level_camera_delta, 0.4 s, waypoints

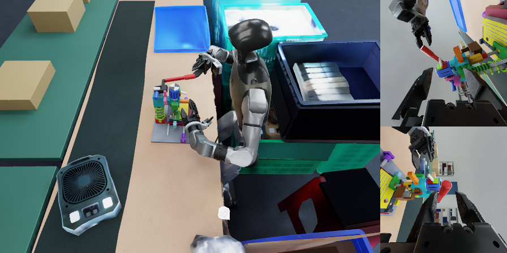R 17 703 834, -56 -1 -83, 0 -100 1, 34. L -10 776 711, -26 -13 96, -50 87 -2, 60. Camera 948, 0 79 61, 100 0 0

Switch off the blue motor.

R506499509499500499501 L504492501504502501501
